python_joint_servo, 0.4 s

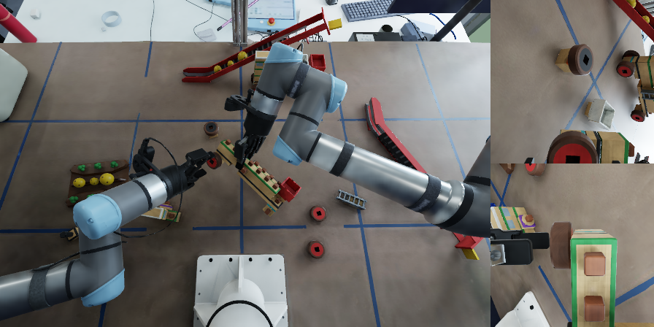R joints 37 -42 71 -78 157 16, 379 -9 118, -60 33 -73, 52 -54 -67, 32. L joints -15 -107 -99 -152 -70 -121, 383 96 117, 55 -55 -63, 45 -45 77, 72. Camera 184 -5 699, 32 -2 -95, -3 -100 1
right.servo_j([0.643, -0.731, 1.242, -1.357, 2.738, 0.287])
right.gripper.move(0.032)
left.servo_j([-0.258, -1.864, -1.729, -2.647, -1.221, -2.117])
left.gripper.move(0.072)

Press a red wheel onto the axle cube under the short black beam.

right.gripper.move(0.000)
left.servo_j([-0.247, -1.840, -1.763, -2.638, -1.213, -2.117])
